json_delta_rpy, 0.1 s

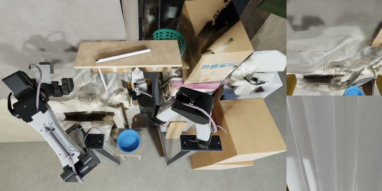R 283 25 723, 97 25 -2, 25 -97 4, 70. L 190 361 877, 82 1 -57, 2 -100 1, 94. Camera -179 -14 1461, 46 1 -89, 2 -100 -1

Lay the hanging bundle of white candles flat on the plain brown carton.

{"right": {"rotation": {"roll": -0.2, "pitch": 0.2, "yaw": 0.0}, "grip": 0.64}}
